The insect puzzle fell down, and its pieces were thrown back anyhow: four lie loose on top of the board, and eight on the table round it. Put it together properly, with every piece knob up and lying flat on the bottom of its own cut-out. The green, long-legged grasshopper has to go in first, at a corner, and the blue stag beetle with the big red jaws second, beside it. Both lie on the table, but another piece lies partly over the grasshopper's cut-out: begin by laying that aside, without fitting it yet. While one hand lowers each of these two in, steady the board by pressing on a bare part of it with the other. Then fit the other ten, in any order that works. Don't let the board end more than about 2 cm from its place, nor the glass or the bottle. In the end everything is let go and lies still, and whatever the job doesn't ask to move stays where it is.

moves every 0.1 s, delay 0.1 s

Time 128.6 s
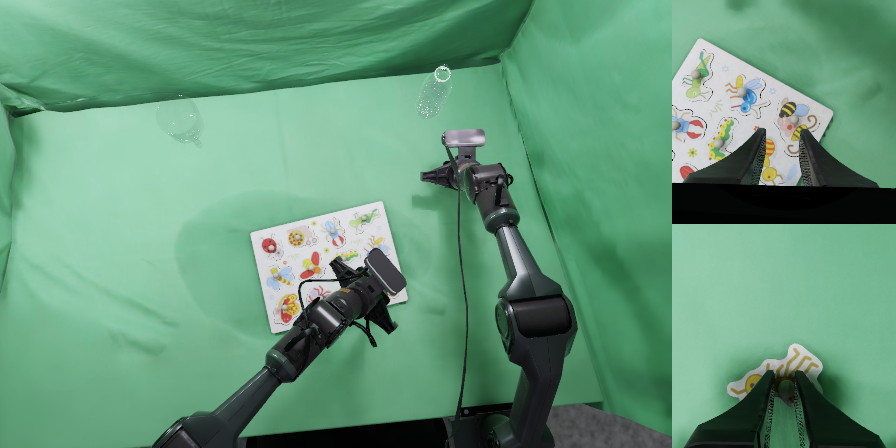C579 R566756324498593536600500504011 L520732262538586533566500425028

R499496498498500500490 L416491486493484506500
R499489498 L415497486493483506500
R499483499 L416498486493481506500
R491473491498496500490 L416497485494479505500
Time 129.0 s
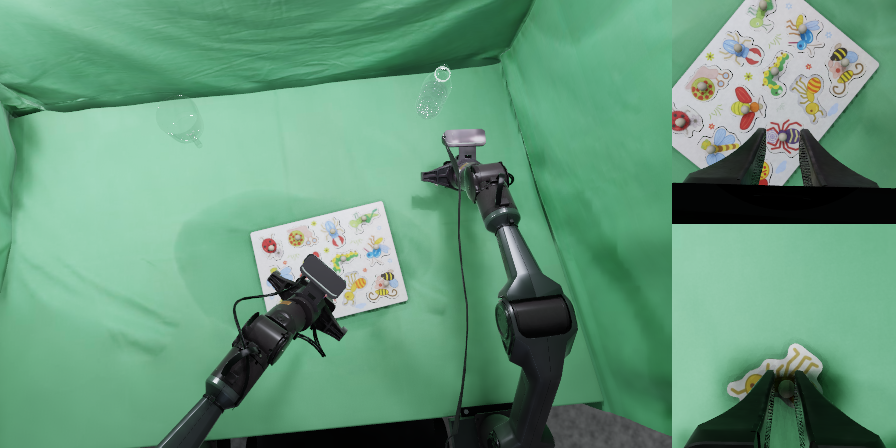C579 R566754324499594534600500503011 L489729256526591533581499441028

R483467482498492500490 L416497485495478505500
R467475464496484499490 L417497485495476504500
R454487448494477498490 L418498485495475503500
R446499437492474498490 L433505487494478503500
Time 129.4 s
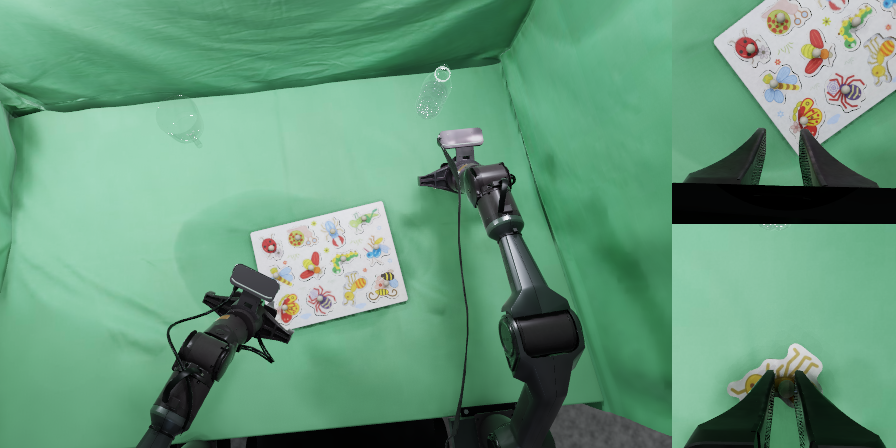C579 R559744315496595532599499517011 L462728252513593533594499465028

R443503435492473498490 L449511489493483504500
R444502436493473498490 L468515494494490503500
R445501438494473497490 L479515498496495503500
R445500438495473497490 L486512500498498502500
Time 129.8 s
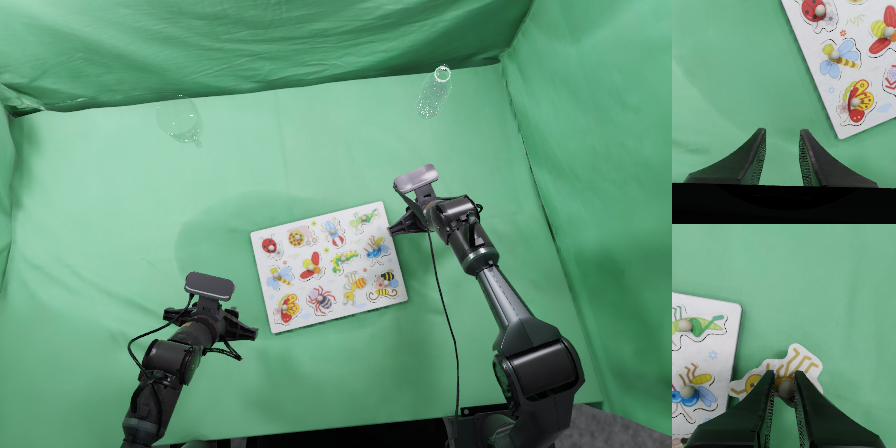C579 R540744294490597522588498547011 L449732249507596528598499480028

R446501437494473496490 L491510503
R448501438494473496490 L494506503
R451502438494474495490 L496503503
R462508449495479496490 L498501503
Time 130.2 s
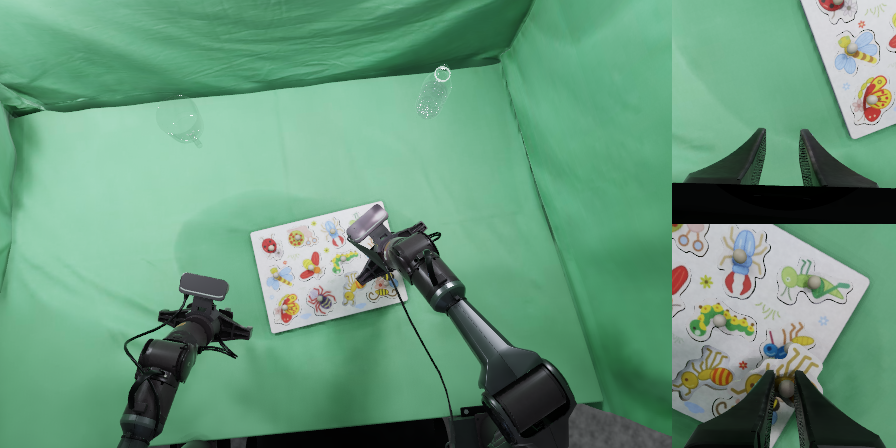C579 R522744274488598514570498571011 L446735248506596528598500480028

R472514461496485496490 L499500503
R484518475497491497490 L499500503
R491519485498496498490 L499500503
R495518491 L499500503
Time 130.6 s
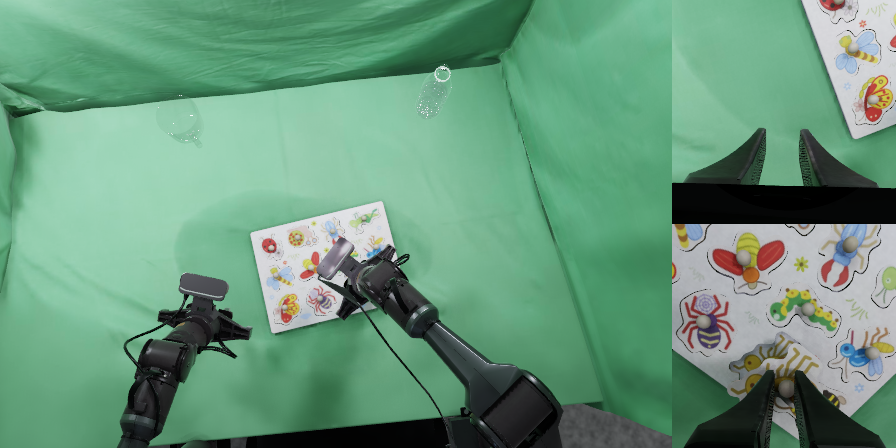C579 R513747264489599510560498580011 L446735248506596528598500480028

R496516494 L499500503
R498512496 L499499503
R499509497 L499499503
R501507498 L499498502
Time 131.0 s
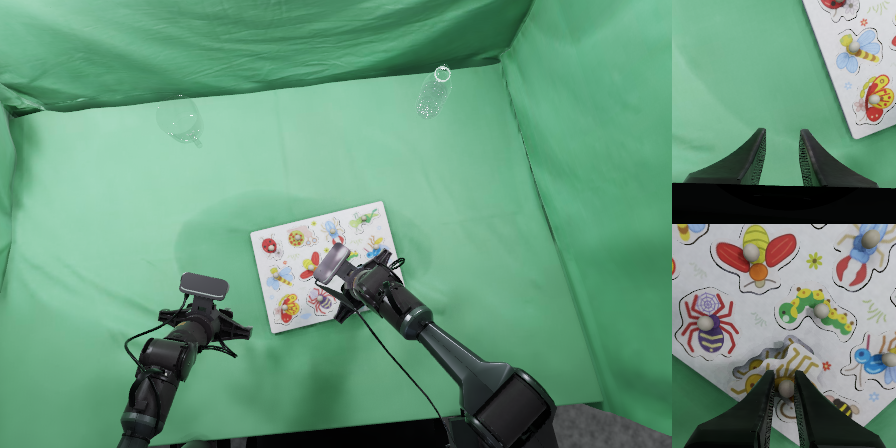C579 R513749263489599511560498580011 L446735249506596527598500480028

R501506498 L499498502
R501506498 L499498502
R501506498 L500498502
R501506498 L500498502
R501505498 L500498502
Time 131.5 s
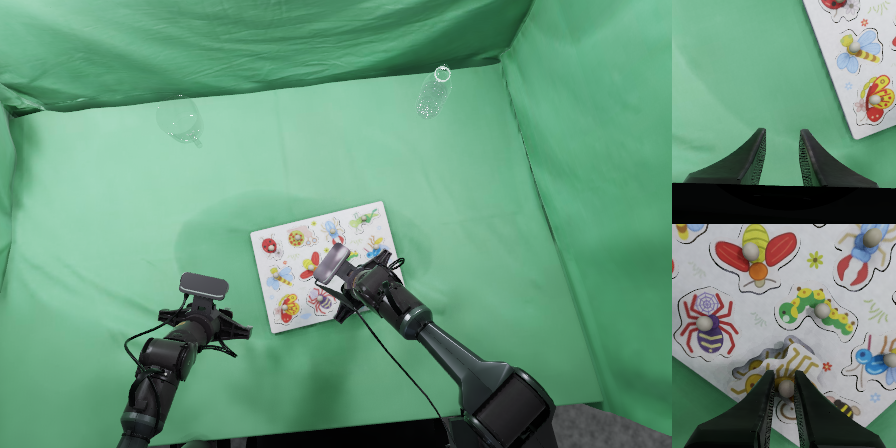C579 R513750263489599510560498580011 L446735249505596527598500480028

R500503498 L500498502
R500502499 L500498502
L500498502
hold
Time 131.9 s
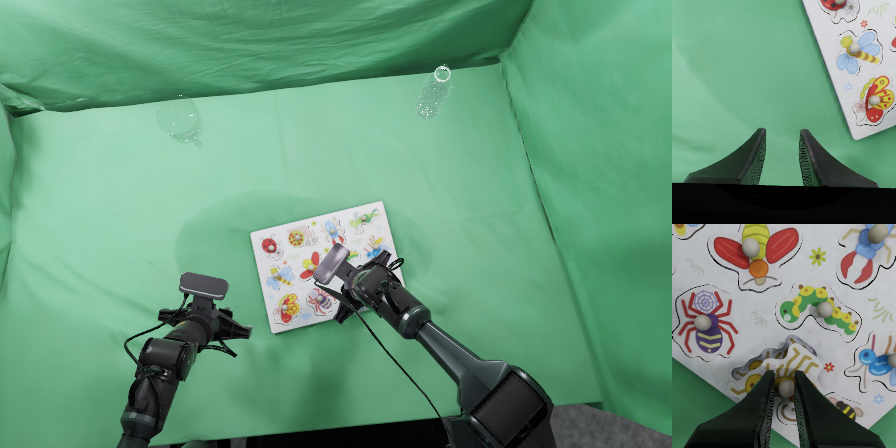C579 R513751262490599510559498580011 L446735249506596527598500480028

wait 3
R499503499
R498505499501501501490
R498506499
R499507500
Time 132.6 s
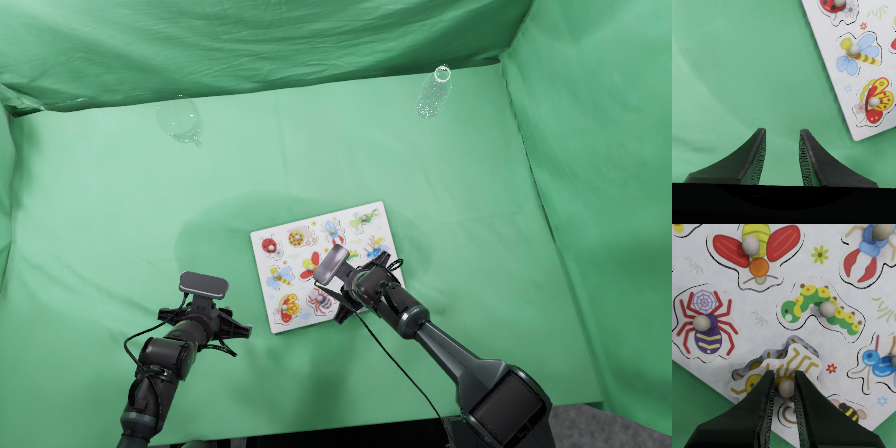C579 R513752262490599510560498580011 L446735249505596528598500480028

R500506501
R500506501
R500505500
R499504500
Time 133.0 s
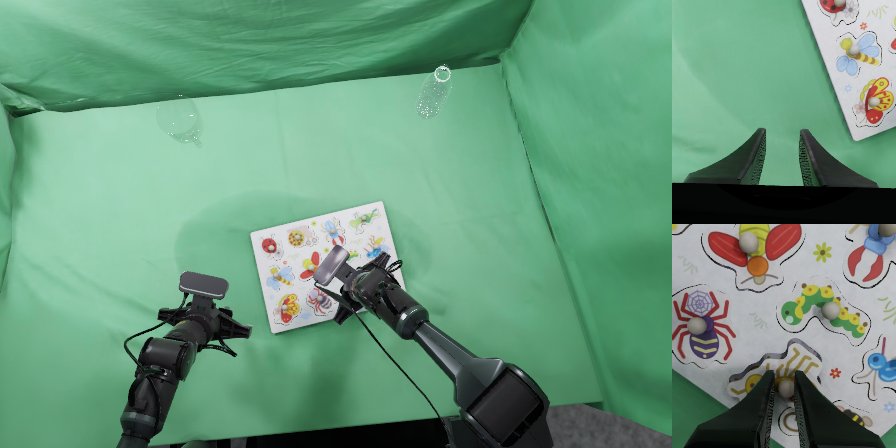C579 R512754262489599510560498580011 L446735249505596528598500480028

R501503502501501502490
R503504503503502505490
R503504502504501506490
R503504501504501507490
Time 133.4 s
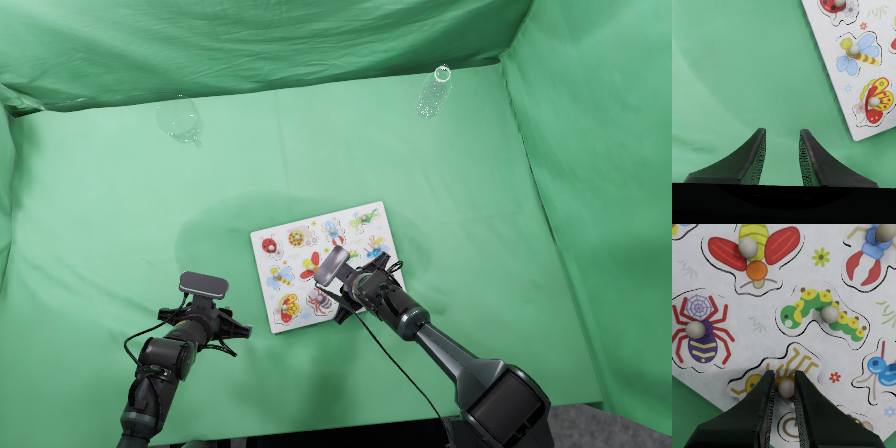C579 R512754263485598514560498580011 L446735249505596528598500480028

R503504501504501508490
R503504501504501508490
R501503500504500508490
R499503498504500508490
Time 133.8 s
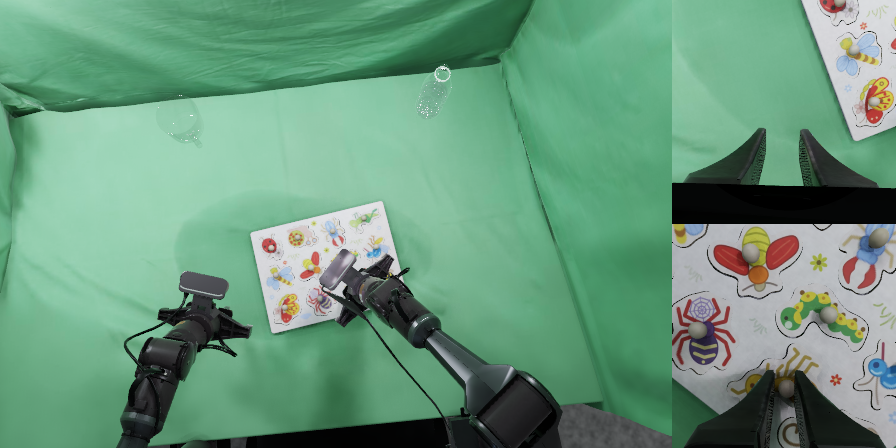C579 R512754263478596519560499580011 L446735249505596528598500480028

R499503498502500505490
R500502500501500503490
R500501500
hold
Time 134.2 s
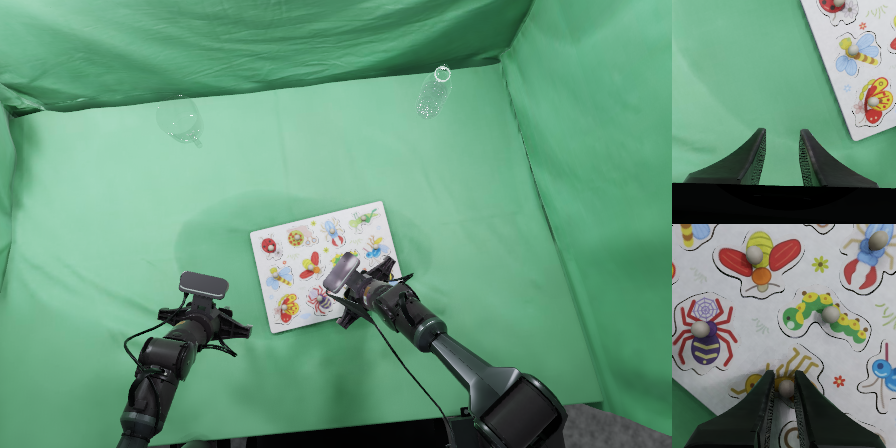C579 R511755262473594521560500580011 L446735249505596528598500480028

hold
hold
R500500500500500500518
R499500500500500500518
R499500500500500500512
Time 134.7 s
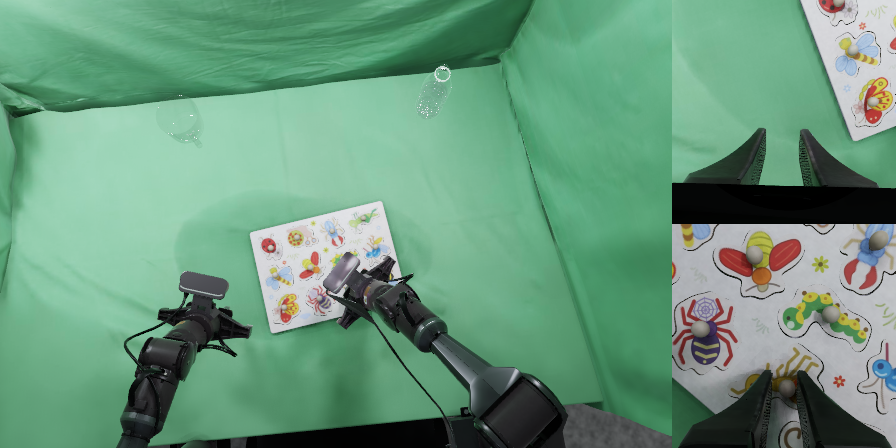C579 R511755262472594521560500580020 L446735249505596528598500480028

hold
R500494500
R500489500
R500478500502501502500
R500467501504501504500
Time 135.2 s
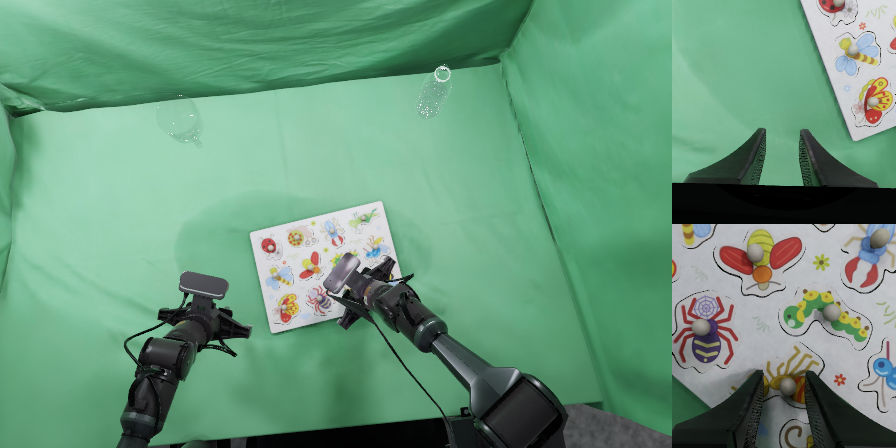C579 R512754262472594521560500580027 L446735249505596528598500480028

R507451500507500506500
R516440497509500507500
R536444491507500505500
R552452487504500502500
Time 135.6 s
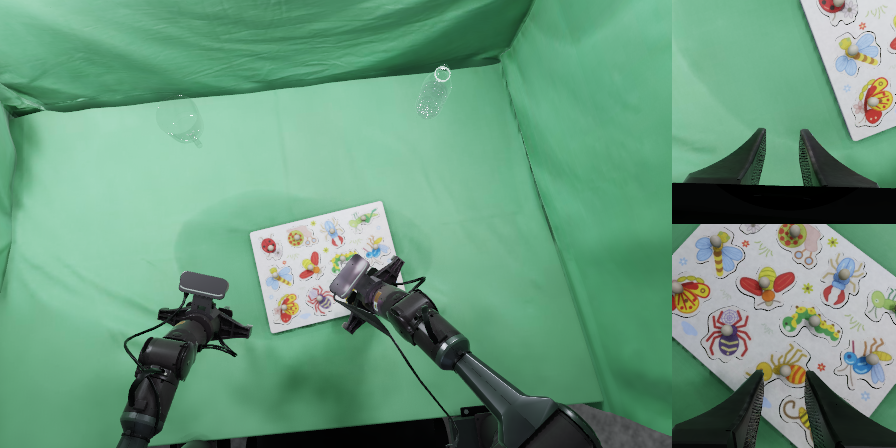C579 R514739262466590528560498580027 L446735249505596528598500480028

R563473483499501498500
R565487481495502496500
R555497483494503496500
R543500486494503497500
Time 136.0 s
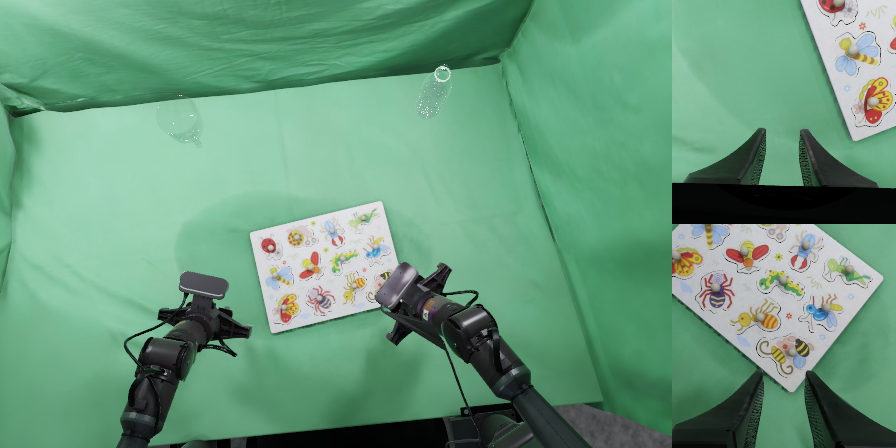C579 R536730257469591528562497579027 L446735249505596528598500480028

R528503490495503498500
R518505493495502499500
R510503496497501500500
R504500497
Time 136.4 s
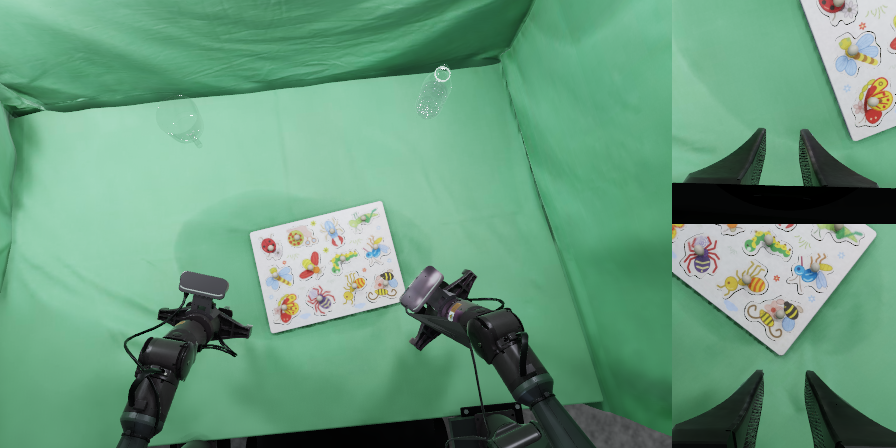C579 R544732254471593524563499577027 L446735249505596528598500480028

R502499498
R501498498
R501498499
R501498499
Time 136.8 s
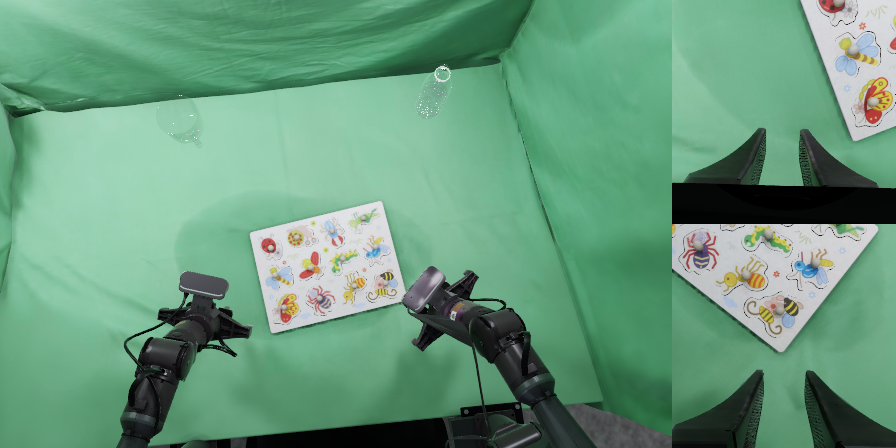C579 R544732254471593524563500578027 L446735249505596528598500480028

R501497499
R501497499
R501498499
R501497499
R501497499
R500497499
R500497499
R500497499
R500497499
R500497499
R500497499
R500498500
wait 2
